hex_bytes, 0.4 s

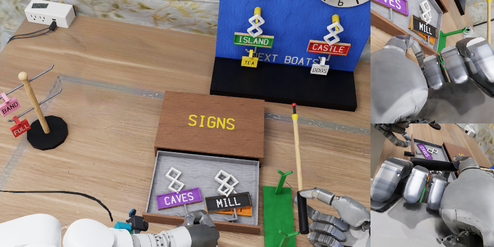R 216 719 375, -81 -10 58, 18 -98 10, 11, tips -38 -150 230, -39 -172 232, -15 -140 134, 6 -140 130, 26 -146 123. L 16 819 356, 8 58 81, 99 1 -10, 0, tips -34 166 218, -36 173 219, -16 156 126, 5 157 121, 24 162 112. Camera 883, 0 80 60, 100 0 0

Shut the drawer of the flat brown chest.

82C7237FF8058047FFFFF80080080080080080080080080080080080080080080072683E7AD7D7796800FFF800800800800800800800800800800800800800800800
